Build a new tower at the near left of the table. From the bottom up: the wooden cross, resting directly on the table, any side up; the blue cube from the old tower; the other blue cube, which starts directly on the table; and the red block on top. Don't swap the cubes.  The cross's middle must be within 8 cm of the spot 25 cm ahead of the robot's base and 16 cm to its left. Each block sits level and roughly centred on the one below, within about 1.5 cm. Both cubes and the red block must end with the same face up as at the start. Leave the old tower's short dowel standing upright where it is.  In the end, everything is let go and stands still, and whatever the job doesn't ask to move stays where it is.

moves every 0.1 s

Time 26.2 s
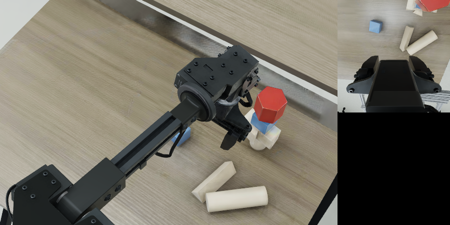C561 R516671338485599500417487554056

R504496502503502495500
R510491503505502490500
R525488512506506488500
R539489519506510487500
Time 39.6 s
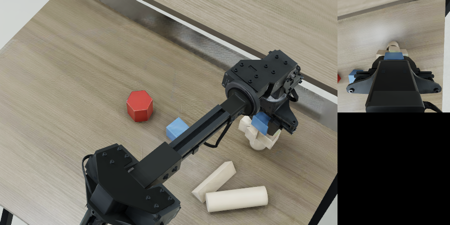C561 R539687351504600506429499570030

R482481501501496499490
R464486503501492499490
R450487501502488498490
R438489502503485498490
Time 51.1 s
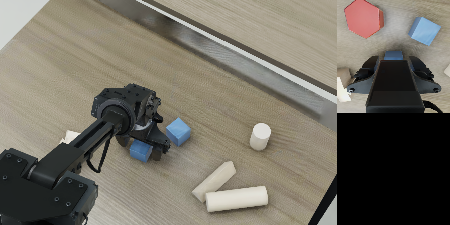C561 R490705347499600502409498540055

R499507498
R500500501
hold
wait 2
R499501498
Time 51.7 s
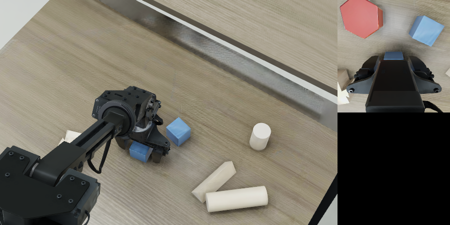C561 R490706347499600501408498540055

hold
hold
hold
R500501499500500500464
R500500500500500500464
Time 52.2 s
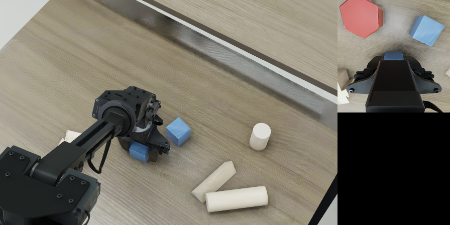C561 R490706347499600501408498540036

R500500499500500500477
R500500500500500500490
R500500500500500500490
R500500500500500500490
R499490501
R496480501500498500490
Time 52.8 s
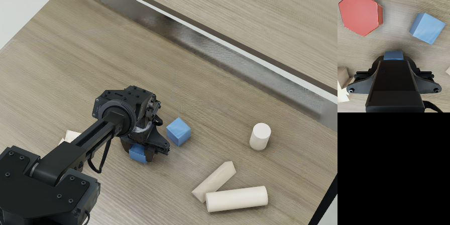C561 R489706347498600499408498540030

R482469501501500500490
R469462500
R455470500502500498490
R445482499502499497490
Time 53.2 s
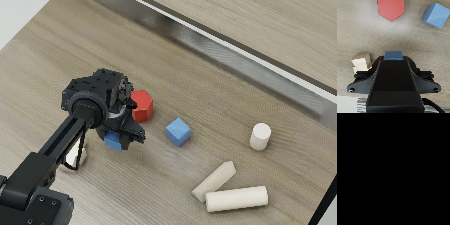C561 R480695347498600500409498542030

R447494498501497498490
R455499499502497499490
R470506499501498500490
R481511499500498500490
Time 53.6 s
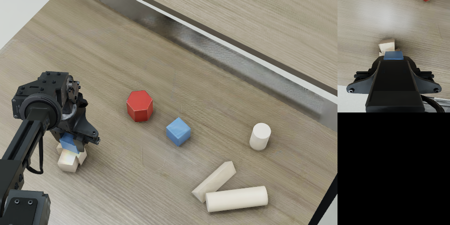C561 R462695346499600500408499540030

R492506500
R499498501501501499490
R502498501
hold
